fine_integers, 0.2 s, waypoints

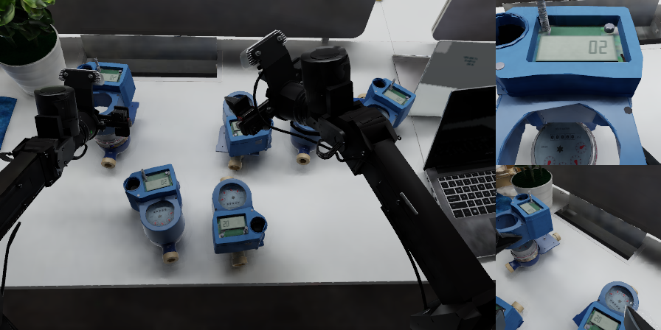R 462 -8 323, 60 66 -45, 73 -68 -4, 81. L 521 293 165, 82 -4 -57, -5 -100 0, 87. Camera -1 0 871, 50 -2 -87, 3 -100 4
46206,-778,32306,-21672,-9130,-13068,8051,52098,29273,16457,27592,-694,14501,8669

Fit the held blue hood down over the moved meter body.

46213,-770,32315,-21672,-9130,-13068,8081,52356,29794,15485,27690,-368,14578,6602
